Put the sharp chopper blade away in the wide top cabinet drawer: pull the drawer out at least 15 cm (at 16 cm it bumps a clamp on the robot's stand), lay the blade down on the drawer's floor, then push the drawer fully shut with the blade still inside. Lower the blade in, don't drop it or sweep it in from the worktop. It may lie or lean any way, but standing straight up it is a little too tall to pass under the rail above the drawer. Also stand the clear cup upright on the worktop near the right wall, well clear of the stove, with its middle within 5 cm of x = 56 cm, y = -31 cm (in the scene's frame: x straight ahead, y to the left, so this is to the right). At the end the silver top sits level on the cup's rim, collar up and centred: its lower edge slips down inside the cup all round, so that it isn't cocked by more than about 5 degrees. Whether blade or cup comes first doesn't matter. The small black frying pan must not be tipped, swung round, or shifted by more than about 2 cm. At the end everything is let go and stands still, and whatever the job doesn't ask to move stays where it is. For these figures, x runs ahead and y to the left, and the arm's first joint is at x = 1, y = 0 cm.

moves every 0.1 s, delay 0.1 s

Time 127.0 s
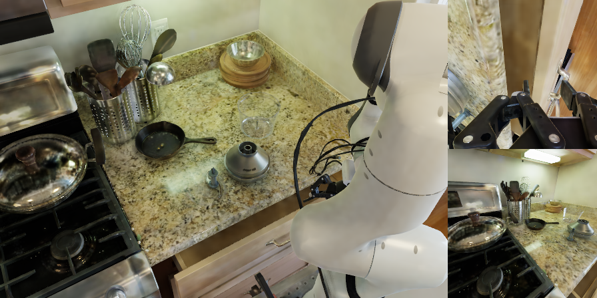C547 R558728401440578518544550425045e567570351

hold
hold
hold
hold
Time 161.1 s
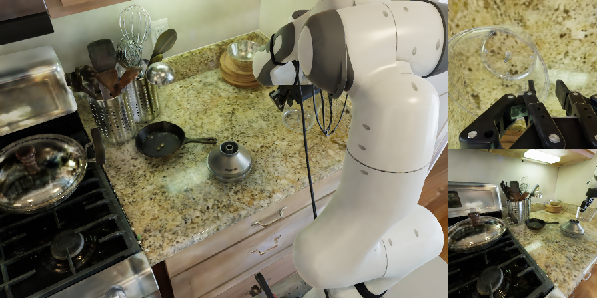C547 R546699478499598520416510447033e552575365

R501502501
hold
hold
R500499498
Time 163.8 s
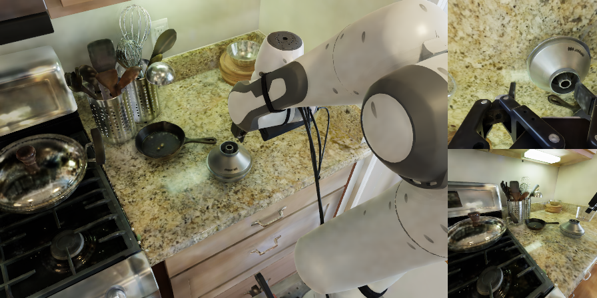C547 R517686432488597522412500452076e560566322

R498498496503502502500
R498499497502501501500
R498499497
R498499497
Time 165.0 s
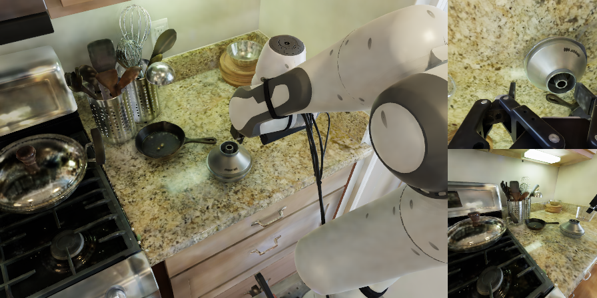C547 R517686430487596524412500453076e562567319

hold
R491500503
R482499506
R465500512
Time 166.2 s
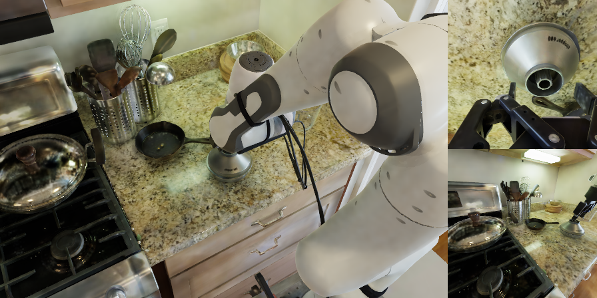C547 R503697433487596524412500452076e553567335

R496513506
R496507506
R496503506
R496502506
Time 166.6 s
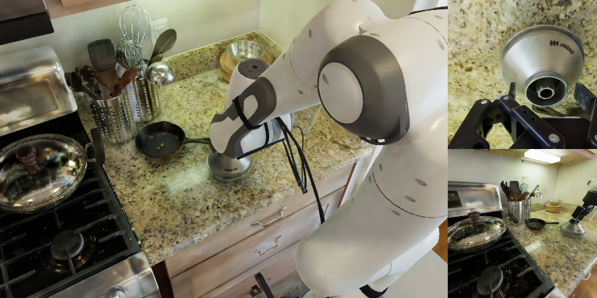C547 R503701433487596524412500452076e551567339

R497503505
R498503504
R499503503
R500502503
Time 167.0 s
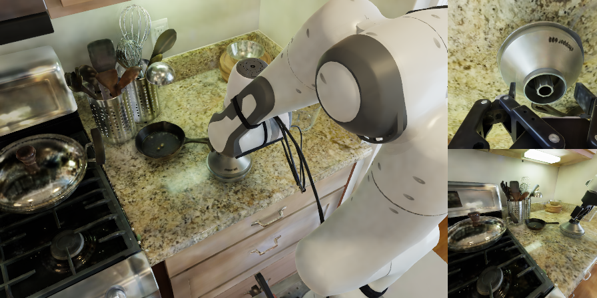C547 R502702434487596524412500453076e551567340

hold
hold
hold
hold
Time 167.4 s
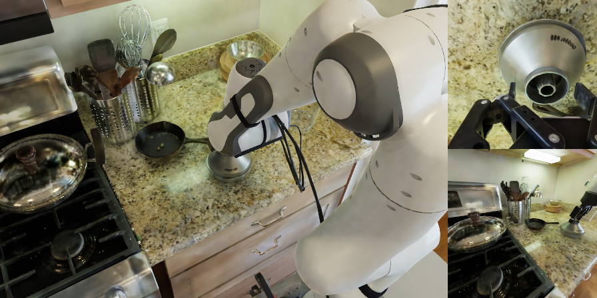C547 R501702435487596524412500453076e550568341

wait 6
R501499498500500500460
R501499498500500500460
R501499498500500500460
R501499499500500500460
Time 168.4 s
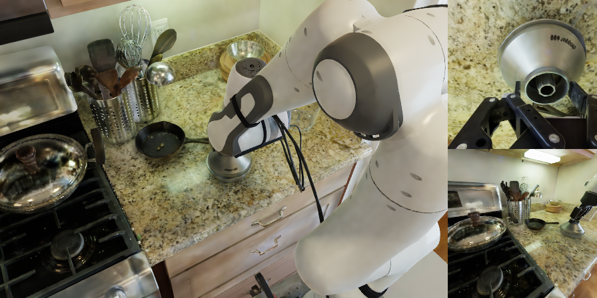C547 R501702435487596524412500453060e550568341

R501499499500500500460
R501499499500500500460
R501490499500500500460
R501480499
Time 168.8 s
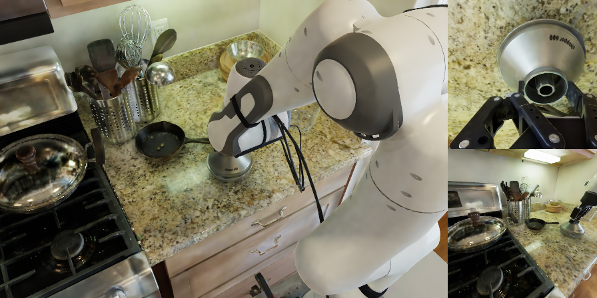C547 R501702435487596524412500453057e551567341

R507462504500501500490
R512446509
R524434521501503501490
R534428529501504501490
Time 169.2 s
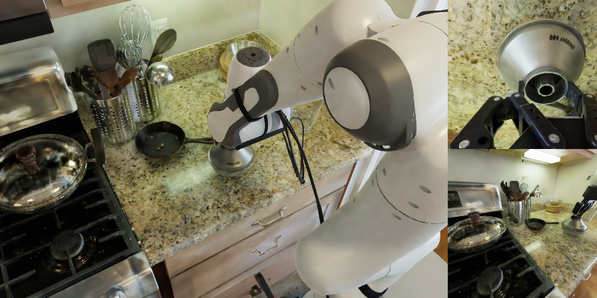C547 R503694436489596524411501454057e553567335

R545434538500504501490
R550442544500503502490
R555459550499503502490
R557474555499503502490
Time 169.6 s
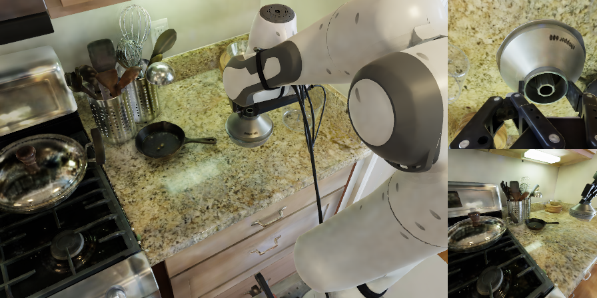C547 R515676445490596526409502459057e558566327

R557488558498503502490
R557498562498503502490
R556503565498503502490
R557505568498502501490
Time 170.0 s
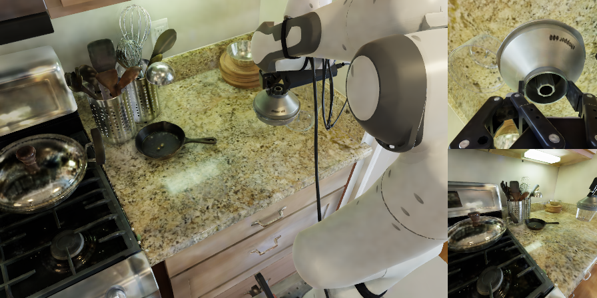C547 R536668459492596527407502465057e559566331

R552505565498502501490
R547505562
R534508551498501502490
R524511542
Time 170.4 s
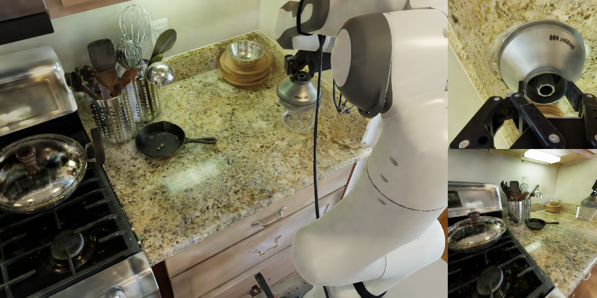C547 R556669476493596527405502470057e559568346

R512515530
R504518522
R499514516
R497509513
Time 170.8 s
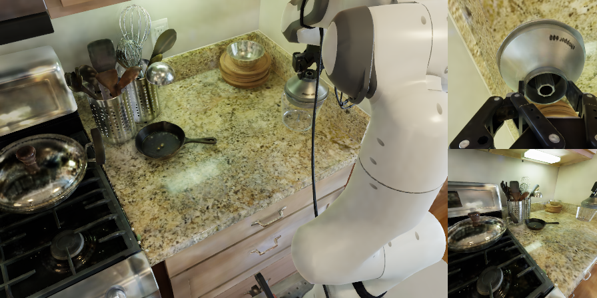C547 R561672483493596526404501471057e558570354

R497504512
R497501511502498502490
R497501511502498502490
R497501511
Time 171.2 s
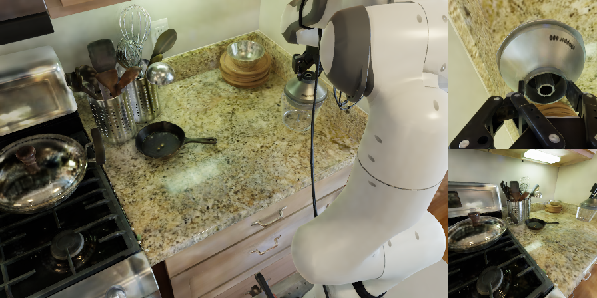C547 R561674483493597525404501471057e558571355

R498502510
R499503508
R500502505
R499501503
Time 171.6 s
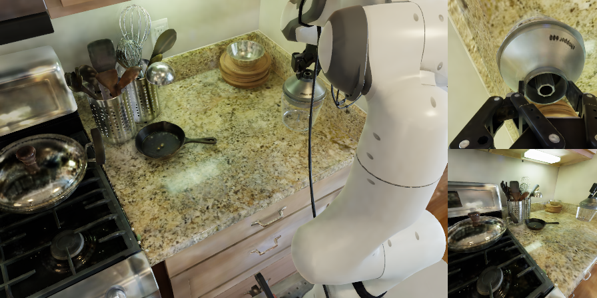C547 R561674485491596526405500469057e558571357

hold
hold
R499499499
R499499498
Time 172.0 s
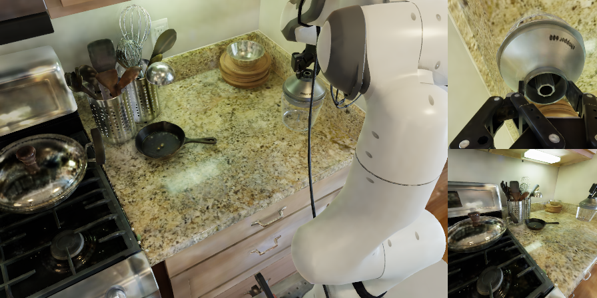C547 R561674486491596526405500469057e557572358

R499500498
R499500498
R500500498
R500500498
R500500498
R500502498
R500505498
R500508499
R499511499
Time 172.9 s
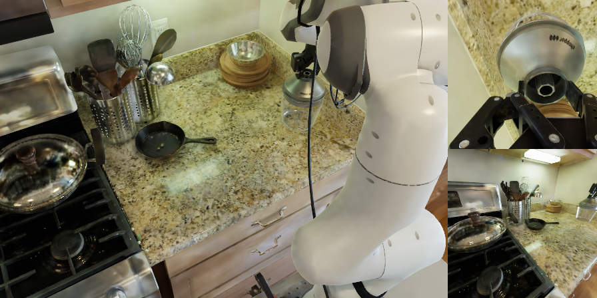C547 R561675486491596526405500469057e557572358

R499514499
R500516500
R500517500
R500517500
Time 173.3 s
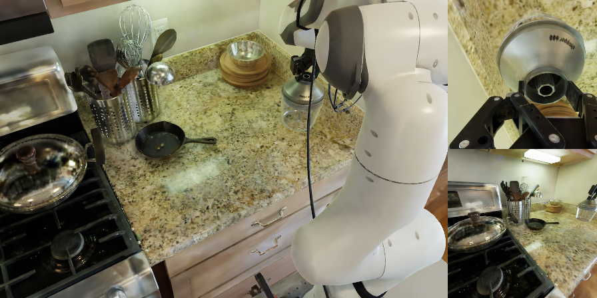C547 R561677486491596526405500470057e557572358

R500513500
R499508499
R499505499
R499503499
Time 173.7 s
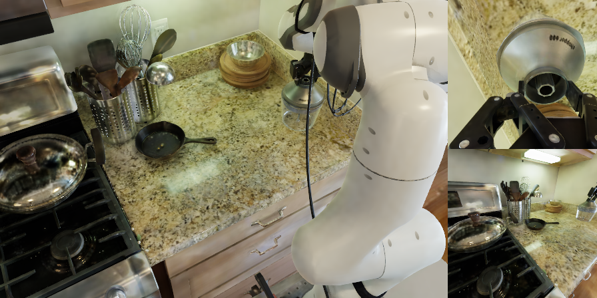C547 R561681486491596526405500470057e557573360

R499502499
R499502499
R499502499
R499502500
hold
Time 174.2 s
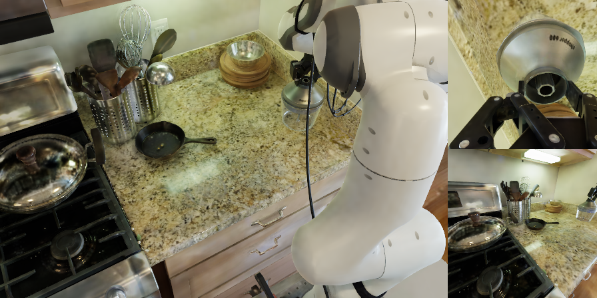C547 R561681486491596526405500469057e557573360

hold
hold
hold
R501500500500500500520
R501500500500500500520
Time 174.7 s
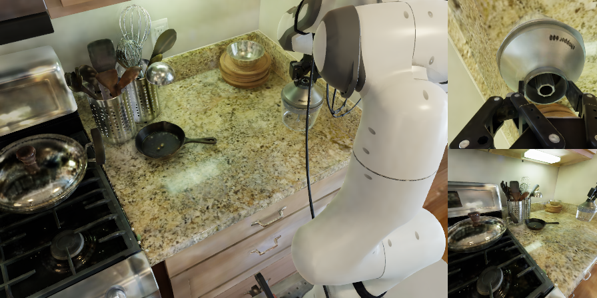C547 R560681486491596526405500469057e557573360

R501500500500500500520
R501500499499500500513
R501493499
R501485498
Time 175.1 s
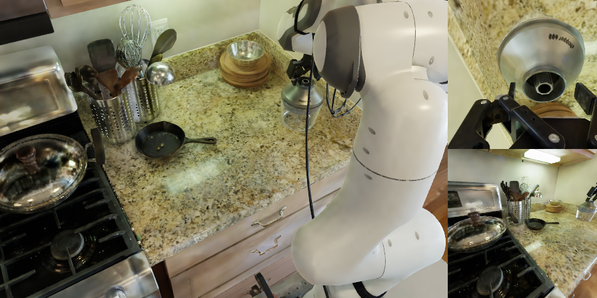C547 R560681486491596527405500469077e557573360

R502473493
R503463485
R506459474
R509458466
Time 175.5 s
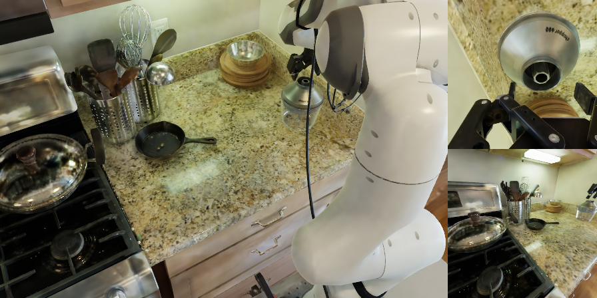C547 R560676487490596528405500469076e557572358

R511467464497501498500
R510476464497502498500
R508487472497502498500
R507496479497502498500
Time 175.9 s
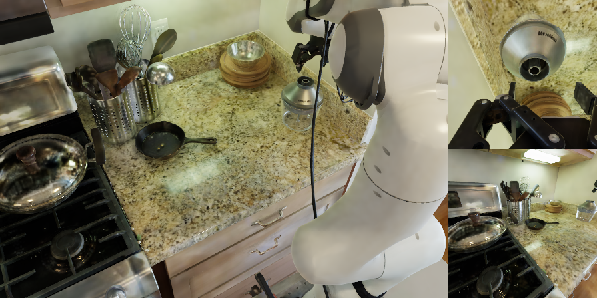C547 R561664480489595528406499467076e559569348

R507500484497502498500
R507502487497503498500
R507502489497503498500
R507501490497502498500
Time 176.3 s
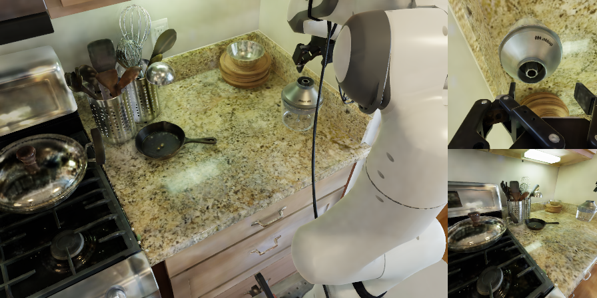C547 R561664478489595528405499468076e560568346

R506500491498502498500
R504499494
R501499496
R499499498
